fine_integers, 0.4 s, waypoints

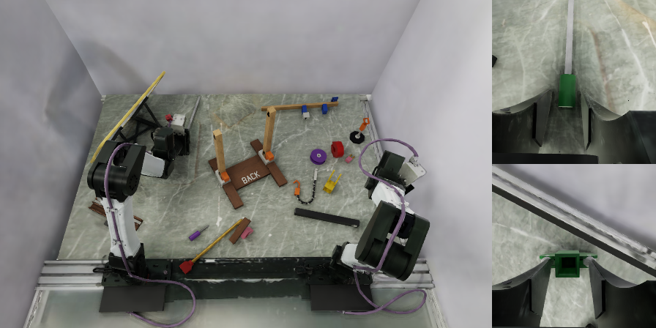R 248 -495 61, 33 -63 -70, -88 -47 0, 50. L 492 214 19, 90 -17 -41, -18 -98 0, 39. Camera -180 -11 963, 51 -2 -86, -1 -100 1
24846,-49524,6059,22095,-13232,9262,4964,49198,21399,1855,25463,-2321,16429,3928

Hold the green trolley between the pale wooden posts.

25079,-49291,5799,22278,-13216,9262,5024,49199,21400,1855,25464,-2321,16429,4046
